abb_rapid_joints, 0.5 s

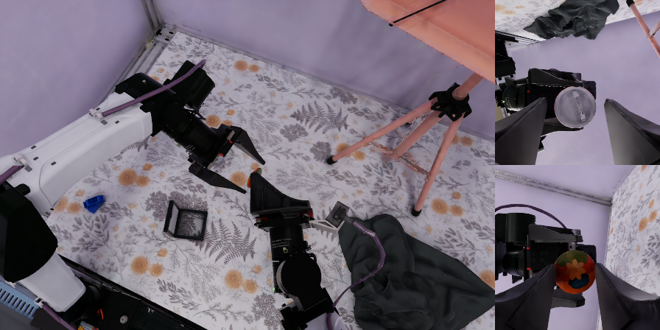R joints 49 104 43 62 23 74, 345 57 202, 89 46 5, 16 -20 -97, 42. L joints -16 108 89 -61 48 -91, 350 88 194, 0 -75 -66, 96 -18 21, 58. Camera 152 1 760, 35 16 -92, 41 -91 0
T_ROB_R: MoveAbsJ [48.9,104.3,43.1,62.1,22.9,74.1], vmax, fine, tool0;
T_ROB_R: g_MoveTo 42.0;
T_ROB_L: MoveAbsJ [-16.4,108.1,89.0,-60.8,47.7,-91.2], vmax, fine, tool0;
T_ROB_L: g_MoveTo 58.5;

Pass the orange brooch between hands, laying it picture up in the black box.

T_ROB_R: MoveAbsJ [44.9,103.1,37.6,67.5,9.3,64.2], vmax, fine, tool0;
T_ROB_R: g_MoveTo 31.5;
T_ROB_L: MoveAbsJ [-6.8,111.4,96.5,-72.1,43.8,-71.3], vmax, fine, tool0;
T_ROB_L: g_MoveTo 64.2;
